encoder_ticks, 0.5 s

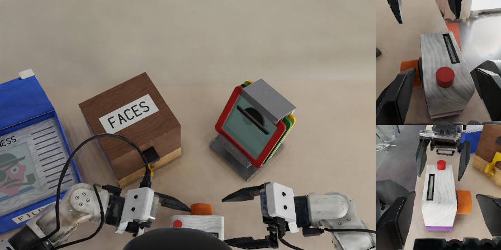R joints -20 -59 22 -10 43 1 66, 210 -61 103, -9 93 -35, 100 9 0, 66. L joints -28 57 -38 -16 -37 5 -54, 198 16 74, -8 -94 -34, -100 10 -2, 63. Camera -3 -3 859, 45 3 -89, 7 -100 1
1821,1374,2300,1940,2538,2055,2801,66,1732,2698,1612,1869,1633,2102,1431,63

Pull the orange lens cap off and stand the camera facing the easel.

1821,1374,2300,1939,2538,2055,2801,66,1733,2702,1618,1877,1623,2106,1429,64
